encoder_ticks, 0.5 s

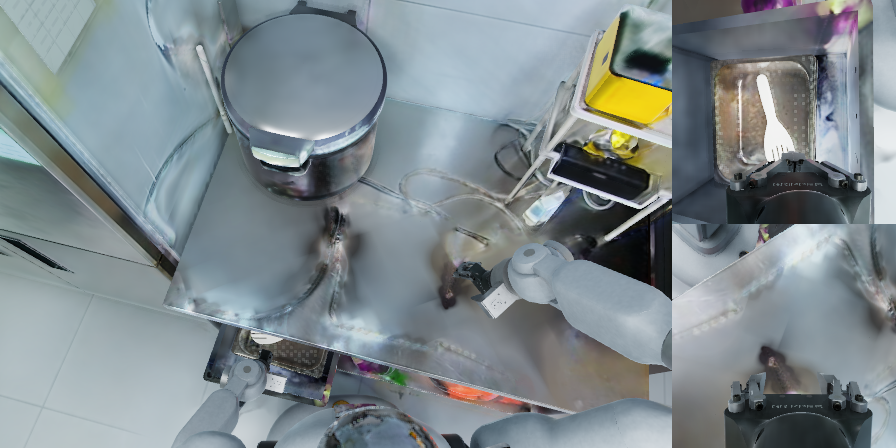R joints -84 -53 26 128 26 8 -26, 353 -271 750, 21 17 -96, 74 61 27, 63. L joints 89 -56 -3 -97 64 15 45, 263 220 316, 30 -8 -95, -91 28 -31, 0. Camera 65 41 1821, 39 -2 -92, -3 -100 1
1090,1441,2346,3503,2340,2136,1749,63,3059,1407,2018,940,2779,2222,2561,0

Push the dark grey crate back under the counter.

1090,1441,2346,3503,2340,2136,1749,64,3165,1428,1996,919,2783,2225,2409,0
